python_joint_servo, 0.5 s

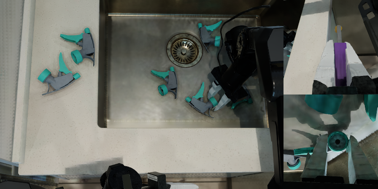R joints -7 143 -99 44 18 63, 348 -327 28, -28 31 -91, -93 -31 18, 30. L joints -73 120 -47 -52 -8 41, 124 -156 291, -2 -93 -38, -96 11 -24, 16. Camera 149 -25 1063, 24 -10 -97, -19 -98 5
right.servo_j([-0.126, 2.498, -1.736, 0.767, 0.317, 1.099])
right.gripper.move(0.030)
left.servo_j([-1.268, 2.098, -0.819, -0.908, -0.145, 0.712])
left.gripper.move(0.016)

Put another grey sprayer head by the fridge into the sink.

right.servo_j([-0.121, 2.514, -1.737, 0.750, 0.314, 1.102])
right.gripper.move(0.015)
left.gripper.move(0.000)
